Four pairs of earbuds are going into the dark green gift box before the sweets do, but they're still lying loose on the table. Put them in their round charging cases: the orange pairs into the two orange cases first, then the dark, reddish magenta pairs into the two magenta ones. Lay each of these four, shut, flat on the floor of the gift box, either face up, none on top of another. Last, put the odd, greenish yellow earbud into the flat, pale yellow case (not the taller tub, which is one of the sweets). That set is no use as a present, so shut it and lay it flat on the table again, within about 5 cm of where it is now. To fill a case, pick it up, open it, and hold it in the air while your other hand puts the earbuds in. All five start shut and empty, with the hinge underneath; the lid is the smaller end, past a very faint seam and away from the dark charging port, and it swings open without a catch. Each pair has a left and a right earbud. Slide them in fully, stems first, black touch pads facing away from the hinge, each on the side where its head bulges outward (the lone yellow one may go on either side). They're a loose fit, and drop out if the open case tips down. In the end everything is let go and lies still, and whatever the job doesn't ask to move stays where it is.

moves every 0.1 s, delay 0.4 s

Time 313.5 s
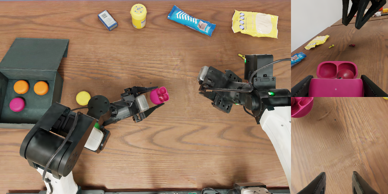C571 R541687325448574543546482587029 L511692320593501537535523409049

R546517509499545508500
R547521508498545507500
R548524508498546507500
R549526508499546506500
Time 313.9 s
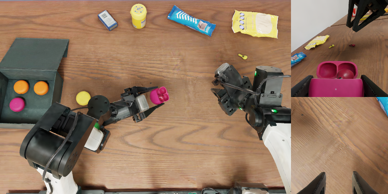C571 R553692329463570561578488561029 L511692320593501537535523409049

R550529506499547505500
R550530505500548504500
R549527505502548503500
R550523513505544502500
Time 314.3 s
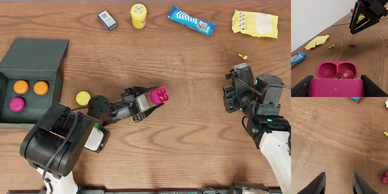C571 R564697333485567573597495525029 L511692320593501537535523409049

R551518520508540501500
R540517520506529500500
R529513520505518499500
R520509507503511498500
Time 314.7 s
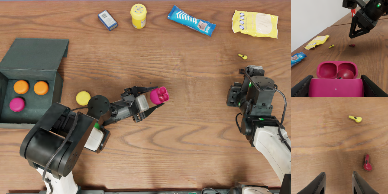C571 R577706337513566574599500483029 L511692320593501537535523409049

R514513493499508498500
R511508490498506497500
R510508491497505497500
R510504495499505497500
